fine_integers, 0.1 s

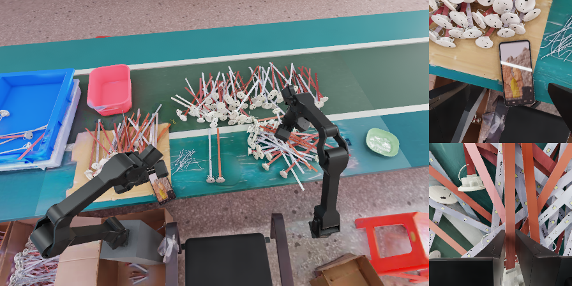R 449 -329 67, 12 -1 -99, -85 51 -11, 8. L 188 279 158, 28 9 -96, 35 -94 2, 85. Camera -140 21 976, 50 -1 -87, -4 -100 -1
44860,-32938,6745,-14982,26490,-1015,763,18799,27894,15756,-30245,-5428,-4538,8533

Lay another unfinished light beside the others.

44797,-32954,7589,-14936,26423,-1534,0,18815,27873,15748,-30261,-5432,-4533,8597
